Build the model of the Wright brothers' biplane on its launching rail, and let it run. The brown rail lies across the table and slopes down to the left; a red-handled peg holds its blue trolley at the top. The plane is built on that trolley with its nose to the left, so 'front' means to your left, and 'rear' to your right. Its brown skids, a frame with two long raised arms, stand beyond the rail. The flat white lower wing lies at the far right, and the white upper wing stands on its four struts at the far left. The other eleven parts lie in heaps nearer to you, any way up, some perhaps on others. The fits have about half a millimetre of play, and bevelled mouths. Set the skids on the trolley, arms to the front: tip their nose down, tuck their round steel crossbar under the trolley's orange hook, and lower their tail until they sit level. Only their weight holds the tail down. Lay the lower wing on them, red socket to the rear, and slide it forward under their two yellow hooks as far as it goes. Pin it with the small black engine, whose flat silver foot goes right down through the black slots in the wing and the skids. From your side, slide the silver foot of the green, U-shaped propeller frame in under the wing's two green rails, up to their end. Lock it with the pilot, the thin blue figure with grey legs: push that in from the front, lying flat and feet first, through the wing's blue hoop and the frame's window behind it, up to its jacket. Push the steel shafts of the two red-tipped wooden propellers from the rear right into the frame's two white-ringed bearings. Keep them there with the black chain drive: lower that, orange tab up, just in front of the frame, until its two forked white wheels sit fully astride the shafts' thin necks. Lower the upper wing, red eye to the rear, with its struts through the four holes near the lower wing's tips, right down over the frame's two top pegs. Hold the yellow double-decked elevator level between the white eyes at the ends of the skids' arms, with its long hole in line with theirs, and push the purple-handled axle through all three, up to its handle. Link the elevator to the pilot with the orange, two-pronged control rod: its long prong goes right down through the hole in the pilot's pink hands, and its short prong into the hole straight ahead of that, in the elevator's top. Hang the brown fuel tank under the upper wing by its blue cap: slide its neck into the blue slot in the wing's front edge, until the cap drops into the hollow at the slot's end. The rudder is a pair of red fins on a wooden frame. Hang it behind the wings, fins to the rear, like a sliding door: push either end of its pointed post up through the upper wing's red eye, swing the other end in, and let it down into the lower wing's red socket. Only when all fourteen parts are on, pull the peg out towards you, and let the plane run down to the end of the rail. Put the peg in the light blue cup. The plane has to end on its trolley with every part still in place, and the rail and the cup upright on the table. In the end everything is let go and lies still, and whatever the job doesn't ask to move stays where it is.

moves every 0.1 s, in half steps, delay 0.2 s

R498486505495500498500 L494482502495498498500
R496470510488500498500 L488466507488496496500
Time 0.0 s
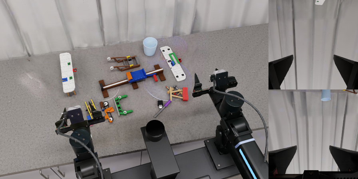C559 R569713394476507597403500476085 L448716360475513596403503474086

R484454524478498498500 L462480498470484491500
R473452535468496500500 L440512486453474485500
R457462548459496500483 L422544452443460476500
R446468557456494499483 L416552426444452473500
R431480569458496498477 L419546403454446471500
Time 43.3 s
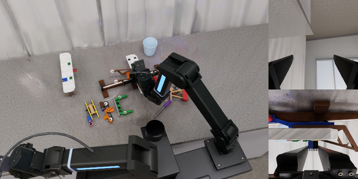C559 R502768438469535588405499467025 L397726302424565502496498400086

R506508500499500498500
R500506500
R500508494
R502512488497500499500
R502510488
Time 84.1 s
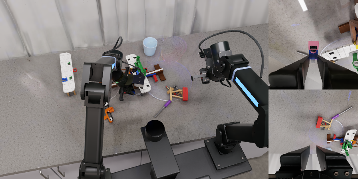C559 R574729396494591541401501483016 L499766405547588497513496599016

L468508591494440490490
L478546567496454491490
L492564538498476494490
L502558521501490497490
L503532512
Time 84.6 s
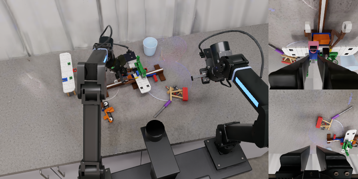C559 R574729396494591541401501483016 L492764426548586517467499595016

L501518508
L502510504
L500510504
L500510504
L500510504
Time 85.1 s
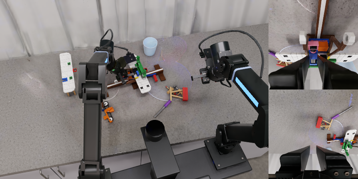C559 R574729396494591541401501483016 L493768428548586519465499594016

L499506503
hold
hold
hold
hold
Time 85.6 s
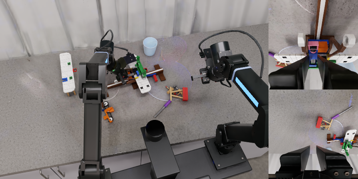C559 R574729396494591541401501483016 L493769428548585519465499594016

hold
L504504500498500501506
L506506500
L511502500
L514498503
L515498505
L514500503
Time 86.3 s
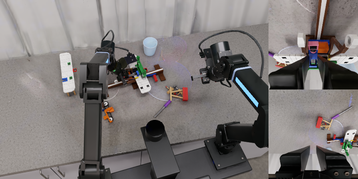C559 R574729396494591541401501483016 L494770429548585519465499594016

L514500503
L515500505500500500500
L512500504
L512498502
L514498503
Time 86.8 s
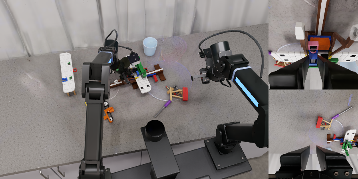C559 R574729396494591541401501483016 L497770430548585519465499594016

L514498503
L514498503
L517498504
L514498503
L514498503
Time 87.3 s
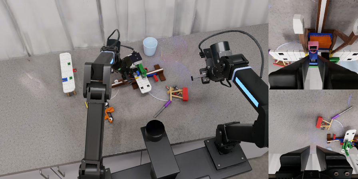C559 R574729396494591541401501483016 L499770430548585519465499594016

L517498504
L516498502
L516498502
L519498505
L521496504
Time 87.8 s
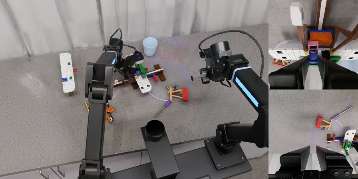C559 R574729396494591541401501483016 L501770431548586519464500593016

L526496505504504498500
L531494507505506496500
L535494505507506495500
L500500500500500500500
hold
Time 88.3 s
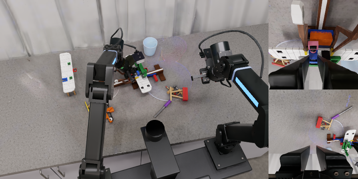C559 R574729396494591541401501483016 L502770431547586518464501593016

hold
hold
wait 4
L502500499500500500514
L502500499500500500505
hold
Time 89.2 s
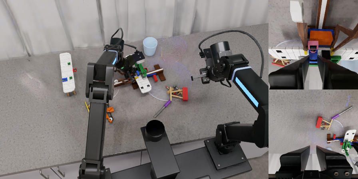C559 R574729396494591541401501483016 L502770431547586518464500593018

hold
hold
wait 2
L495500498
L488500496
L488498496
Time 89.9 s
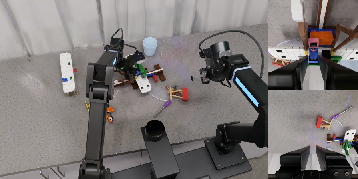C559 R574729396494591541401501483016 L502770431547586518464501593022

L491494499
L494494502
L496492502
L498492501
L498494501
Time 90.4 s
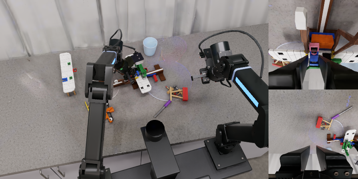C559 R574729396494591541401501483016 L501771430547586517463501593022

hold
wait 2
L497500499
L495500498
L497500497
L498498501
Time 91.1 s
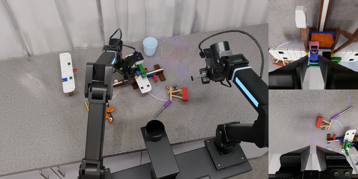C559 R574729396494591541401501483016 L500770430547586517464501593022

L501498502500500500479
L501498502500500500479
L501500497499500498485
L502500499499500498486
L502500499499500498486
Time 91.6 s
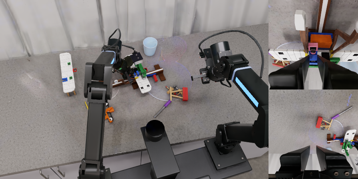C559 R574729396494591541401501483016 L500770430547586518463500593016

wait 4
L506498500500502500508
L509494501
L512492502501504497500
L516490502
L515498500
L513504499
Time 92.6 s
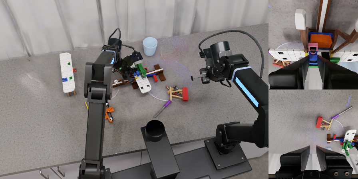C559 R574729396494591541401501483016 L500770430547587518463501593016

L513504499501502497500
L510500504
L509496507504502498500
L507496508
L510496503
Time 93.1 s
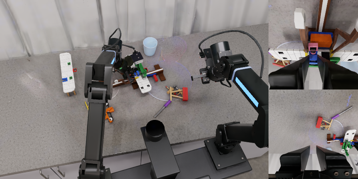C559 R574729396494591541401501483016 L500770430547586517464501593016

L513498499502502499500
L513498495
L514498492499504498500
L514496497
L512490502501502497500
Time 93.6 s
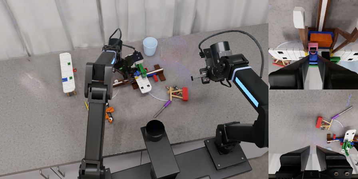C559 R574729396494591541401501483016 L500770431547586518464500593016

L512490504
L511498500
L510504498499502498500
L510504498
L513500499
L516498502
L519498503
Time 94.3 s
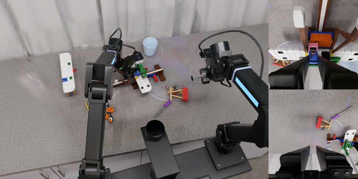C559 R574729396494591541401501483016 L500770431547586518464501593016

L523496504504502498500
L522496502503504497500
L523494504503504497500
L522494500
L522496500503504497500
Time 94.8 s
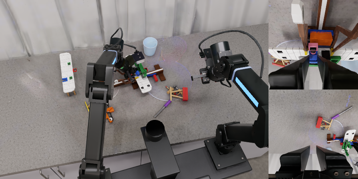C559 R574729396494591541401501483016 L501770431547587517464501593016

L517496499
L513498499501502497500
L508500499
L504500498500500500500
L504500498
L504500498
L504500498
L504500498
L504500498
L504500498
L504500498
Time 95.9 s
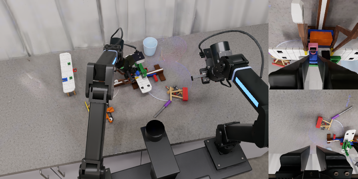C559 R574729396494591541401501483016 L502770431547587518464500593016

L504500498
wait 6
R493500514492506506500 L502500499499502498514
R485502528483514511500 L504500498499502498506
R475512545469528519506 L490486497
R466520553459536526506 L475470497
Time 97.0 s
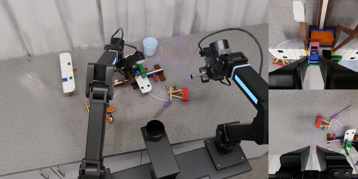C559 R573729399493593537401498486016 L503770430548586517465501594026

R460538562450544527506 L460448493501496502500
R459552562446548526500 L446436490
R462574559444552523500 L411426489502484506500
R464584556441554520500 L381420484500474506500
R466600544440556516500 L364422480499466509500
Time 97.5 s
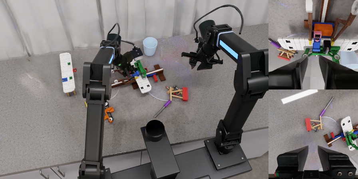C559 R565738414483598508404481519023 L498759428549586517464502593023

R468610533440554512500 L362430475499462509500
R469616515445550508500 L359440463497456510500
R471614503450544505500 L359444456499454509500
R474600489460534503500 L358448450500450511500
R475588482470524501500 L360452443500450511500
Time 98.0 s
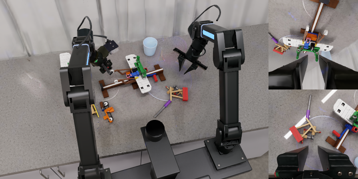C559 R556763425469592476422489562023 L471741421541587528441502580023

R478564479483512501500 L363456435500446511500
R478550479491506499500 L366458427502444510500
R489528483 L370464419502442510500
R497516488 L373466412502440510500
R503508490 L378472403502438510500
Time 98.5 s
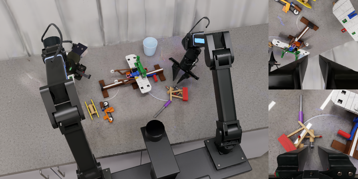C559 R551779423464587468431498572023 L443729404525588541414500551023

R502506488 L384476396503436512500
R502506488 L392480389505432511500
R502506488 L396482383505430511500
R503504490 L402486378507428512500
R503502492 L408492371507426512500
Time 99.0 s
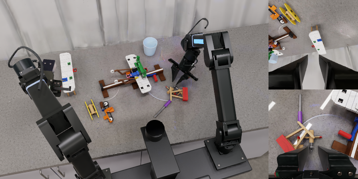C559 R551781423464587468431499573023 L421723380500587549400497505023

R502500495 L419496365508422514500
L424496363509420516500
L433500357509416516500
L439502352511414517500
L451504349513412521500
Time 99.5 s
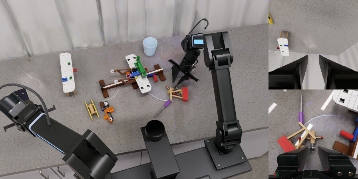C559 R551781422464587466431500573023 L406723349467583545414493449023

L457504349514410523500
L467500356514414524500
L473498362512418525500
L481494385510430524500
L486492402508442520500
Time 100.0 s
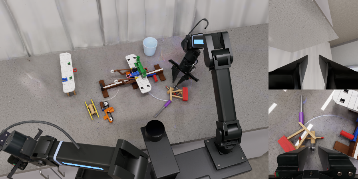C559 R551781422464587466431500573023 L399727317436573522464496407023

L488488438502464514500
L488488466497480510500
L489488479497488508500
L492488480496490506500
L492488480494492507500
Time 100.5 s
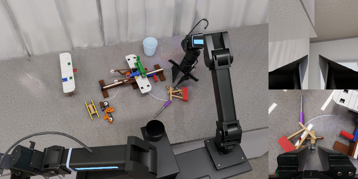C559 R551781422464587466431500573023 L398727304426567507491500400023

L492488480494492507500
L492490486496494506500
L497494493
L498496494
hold
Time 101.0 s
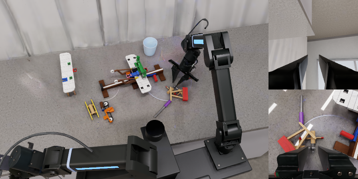C559 R551781422464587466431500573023 L397726303425566504494499400023

hold
hold
hold
R496510495496498502500
R491522493490496502500
R487526490493496503500
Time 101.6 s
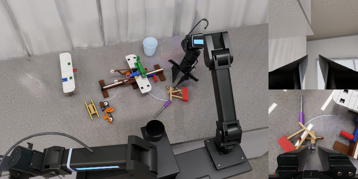C559 R551781422464587466431500573023 L397726302424565503495498400023

R487524488
R488520492
R490522496
R494514500
R497506503
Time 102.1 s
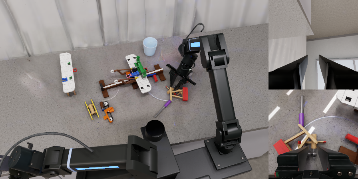C559 R548787418464585461430503571023 L397726302424565503495498400023

hold
hold
R499500503502500499477
R499500503502502499477
R499498503502500499488
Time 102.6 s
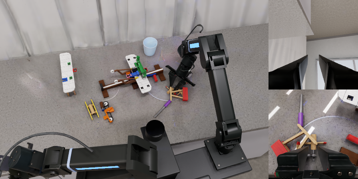C559 R548788418464585461430503571018 L397726302424565503495498400023

R499498503502500499488
R499498503502500499488
R498494512
R496490521
R491488536
R489488541
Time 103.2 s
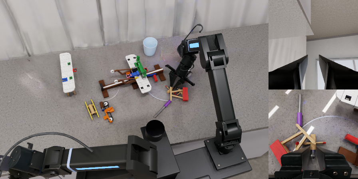C559 R548787420463585463431501572013 L397726302424565503495498400023

R489488541
R491488536
R495494515493500499490
R501498497493500499490
R503500492
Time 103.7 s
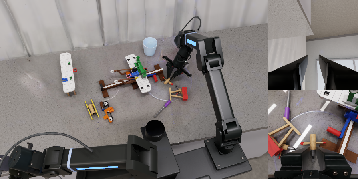C559 R545785431463586464430501572013 L397726302424565503495498400023

R501500497
hold
R501502497
R503502497
hold
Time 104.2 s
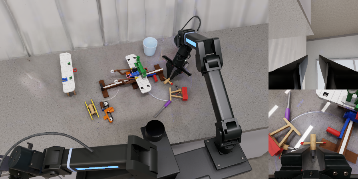C559 R545785431464585462430503572013 L397726302424565503495498400023

hold
R522480495506486498490
R542458491512472497490
R575436482519448494490
R596426476524430495490
R612440463517414493490
R620454460512406493490
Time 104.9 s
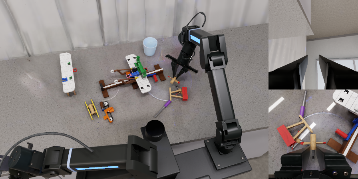C559 R554777428474588461417500556013 L397726302424565503495498400023

R622482454504404494490
R621498457500402496490
R608534464495408498490
R597556473491416499490
R560572488494444500490
